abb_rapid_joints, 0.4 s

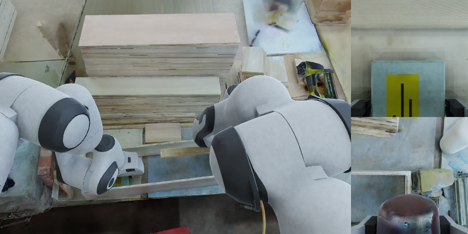R joints 33 45 -16 -116 18 158 32, 557 -197 169, 1 -7 -100, 28 -96 7, 55. L joints -17 60 -1 -128 -9 189 19, 408 205 19, 0 0 -100, 28 -96 0, 77. Camera 44 -76 1059, 54 9 -84, 16 -99 0
T_ROB_R: MoveAbsJ [32.5,44.7,-15.7,-116.1,18.4,158.1,32.5], vmax, fine, tool0;
T_ROB_R: g_MoveTo 54.5;
T_ROB_L: MoveAbsJ [-17.3,60.2,-1.5,-128.2,-8.6,188.7,19.2], vmax, fine, tool0;
T_ROB_L: g_MoveTo 77.3;

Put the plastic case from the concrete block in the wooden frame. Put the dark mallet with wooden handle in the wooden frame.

T_ROB_R: g_MoveTo 13.3;
T_ROB_L: MoveAbsJ [-18.1,49.2,-1.1,-136.0,-9.3,185.4,19.2], vmax, fine, tool0;
T_ROB_L: g_MoveTo 77.5;
